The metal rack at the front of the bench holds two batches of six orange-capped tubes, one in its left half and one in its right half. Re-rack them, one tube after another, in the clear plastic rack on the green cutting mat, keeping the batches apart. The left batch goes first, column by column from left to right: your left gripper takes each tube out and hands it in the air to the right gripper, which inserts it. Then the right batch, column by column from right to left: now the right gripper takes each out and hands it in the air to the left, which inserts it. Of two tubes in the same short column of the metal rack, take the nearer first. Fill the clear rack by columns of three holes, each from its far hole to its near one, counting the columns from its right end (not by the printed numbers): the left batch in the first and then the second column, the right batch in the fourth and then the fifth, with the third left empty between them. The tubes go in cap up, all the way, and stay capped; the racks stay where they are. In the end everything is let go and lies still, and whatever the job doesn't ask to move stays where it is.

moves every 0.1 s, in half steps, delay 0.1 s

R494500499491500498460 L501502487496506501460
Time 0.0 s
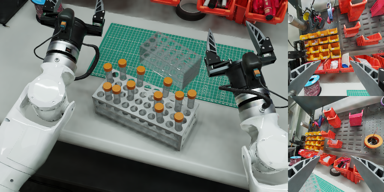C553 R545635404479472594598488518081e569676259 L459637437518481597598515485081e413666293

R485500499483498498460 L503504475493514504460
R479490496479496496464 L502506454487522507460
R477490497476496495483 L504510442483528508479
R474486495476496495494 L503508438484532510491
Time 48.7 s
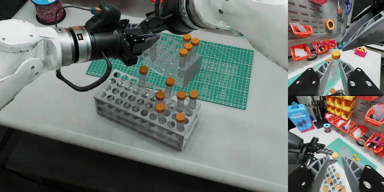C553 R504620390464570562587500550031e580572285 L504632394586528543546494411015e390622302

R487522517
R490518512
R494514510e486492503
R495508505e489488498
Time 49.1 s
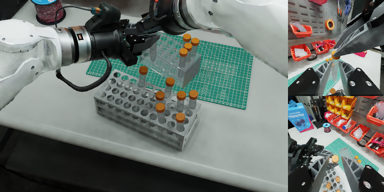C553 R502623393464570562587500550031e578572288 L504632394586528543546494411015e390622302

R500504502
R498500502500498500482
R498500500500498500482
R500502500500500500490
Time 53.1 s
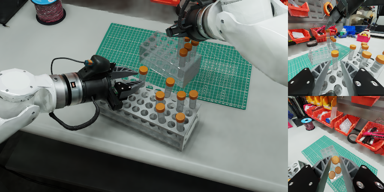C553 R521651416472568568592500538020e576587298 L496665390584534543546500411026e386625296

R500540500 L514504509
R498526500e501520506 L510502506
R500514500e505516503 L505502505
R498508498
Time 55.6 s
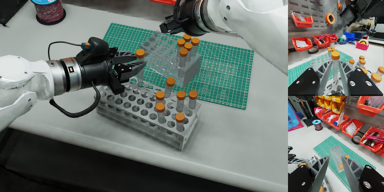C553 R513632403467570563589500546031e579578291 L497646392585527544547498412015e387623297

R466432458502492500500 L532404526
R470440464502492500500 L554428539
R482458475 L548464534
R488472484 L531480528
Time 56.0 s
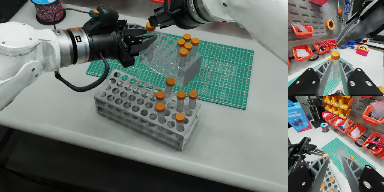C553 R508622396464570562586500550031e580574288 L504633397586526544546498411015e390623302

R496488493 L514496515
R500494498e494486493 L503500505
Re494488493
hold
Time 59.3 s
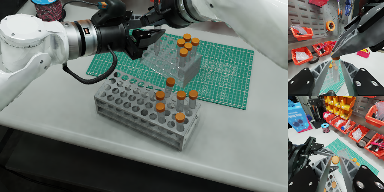C553 R504624399464569562586500551020e575572289 L506632399586526544546499411027e392623305

R524504527500504500500 L467496470497496505500
R535510539500506500500 L457496454492492512500
R545532546500514500500 L472482438490490519500
R549550547500522500500 L493468430489488523500
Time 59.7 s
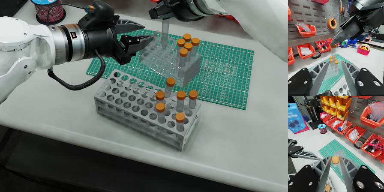C553 R510625405466569564588499547020e574574291 L499632394581533547551497414031e388620300

R533564530500516498500 L510458424491488524500
R518564515500508498500 L513458428493488522500
R507550503 L515466446495492515500
R504534499 L513474464498498511500
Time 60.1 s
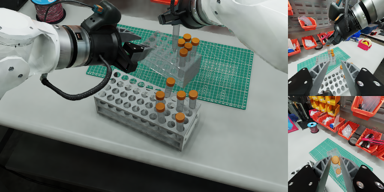C553 R516637411473569567592498539020e574578294 L499626379569551552561499421031e387616299

R502514502 L506488482
R502506500 L507492492
L503498497
L503498497
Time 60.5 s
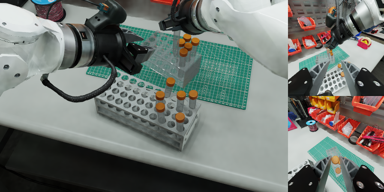C553 R517639411473569567592498539020e575579294 L499624378567553552561500421031e388615301

L503500497
L505500497
L503500497
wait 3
R500506500
R502512502500498502500
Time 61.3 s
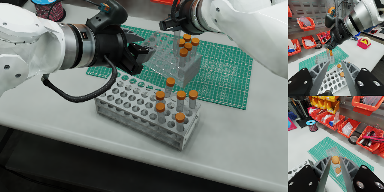C553 R517639411473569567592498539020e575579294 L500624377567553552561500421031e388615301

R502528500
R502540500
R500552498
R502556498
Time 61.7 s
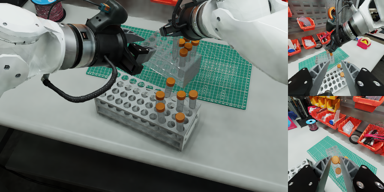C553 R517644411472568567592499540020e576581295 L500624377567553552561500421031e388615301

R502556498
R500552498
R500540498
R500530498e507520505
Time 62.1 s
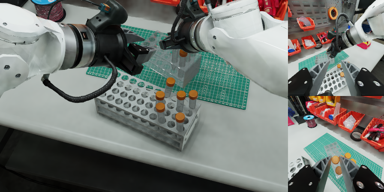C553 R517653411472568567592499539020e577585296 L500624377567553552561500420031e388615301

R500516498e507516503
R498510498
R498504498502500500514
R500502500502502500507
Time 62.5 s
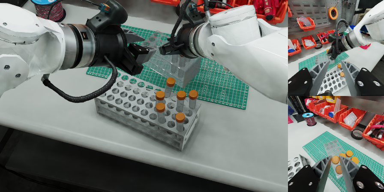C553 R517657411472568568592498539023e577587297 L500624377567553552561500420031e388615301

hold
hold
hold
hold
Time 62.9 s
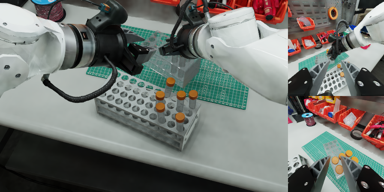C553 R517657411473568568592498539027e578587296 L500624377567553552561500420031e388615301

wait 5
R501486496
R502474491
R506456462507494503500
R510446432512488508500
R512464405514486509500 Le495484495
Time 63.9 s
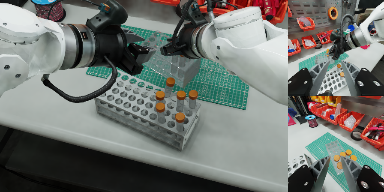C553 R518650404469565569591499542027e585586290 L500624377567553552561500420031e388615301

R511484389517486511500 Le494482493
R510502377515484511500e598538403
R512502377515484511500e592552398
R508500377513486514500
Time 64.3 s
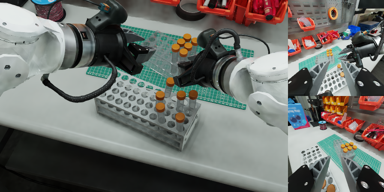C553 R520648382457553573586499552027e602589272 L500624377567553552561500421031e388613300

R506502378513486514500
R507512382515484513500
R508524386515484513500 Le497484495
R503560421511488512500 Le496482493
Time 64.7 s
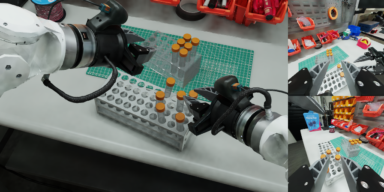C553 R521648361446542573580499560027e613599254 L500624377568553551561500420031e387613300

R499588457509490512500
R498584480502494508500e502534502
R503564493e500522510
R500526500
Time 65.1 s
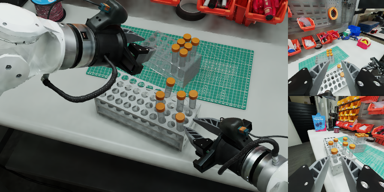C553 R521662354439534572576500565027e615607246 L500624377567553552561500420031e387611300

R500510500
hold
hold
hold
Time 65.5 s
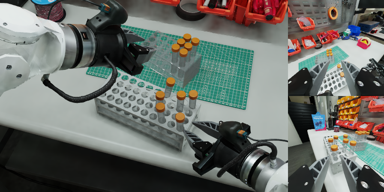C553 R521664353439534571576501565027e615608247 L500624377567553552561500420031e387611299

R497502503
R493504506
R490506510
R488508513
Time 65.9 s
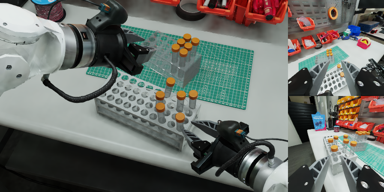C553 R520664354439534572576500565027e615608249 L500624377567553552561500420031e387611299

R488508513
R486508513
R486508513
R486508513
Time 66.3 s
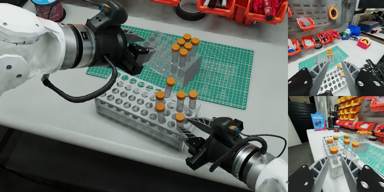C553 R518665357439534572576500565027e614607254 L500624377567553552561500420031e387611299

R490506510
R492504508
R495502505
hold
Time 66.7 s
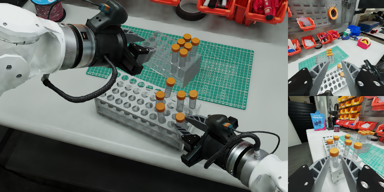C553 R516666359439534571576500565027e613607258 L500624377567553552561500420031e387611299

R500500500500500500482
R500500500500500500482
R500500500500500500490
R500500500500500500494
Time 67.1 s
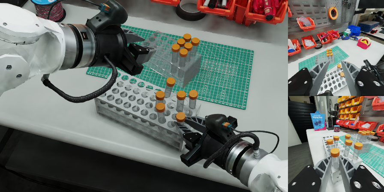C553 R516666359439534571576500565015e613607258 L500624377567553552561500420031e387611299

R500500500500500500494
R500500500500500500494
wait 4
R500492502501500504490 L502498500
R501484504500500510490 L504498501
R503476503500500508490 L507498505498500502500
R502470502 L511496504497500505500
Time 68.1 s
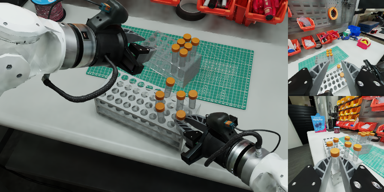C553 R516664360438532571576504565015e613607257 L500624377567554551561500421031e388610301

R500456500 L518492506495500507500
R498446500 L522490507495500507500
R498428502 L528488508495500507500e530464532
R497414503 L531486510494500510500e534454534
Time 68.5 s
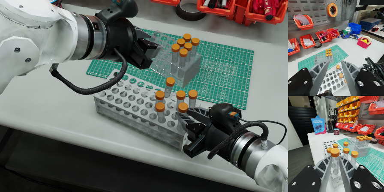C553 R516656360438532571576504564015e614605254 L504623378565558549561500421031e392608306

R496394509 L528484514494500511500
R495382515 L530484514494500510500
R497400552e491480526 L527488511494500510500
R498426586e483480561 L524488509496500509500e532448516
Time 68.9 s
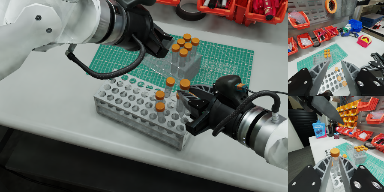C553 R515635364438532571576504565015e613601255 L510620380560566545560499420031e400600313

R497468601 L517490511497498507500
R495490601 L514492507497498505500
R497502572 L509496504
R500502547 L505496503498500502500e507468494
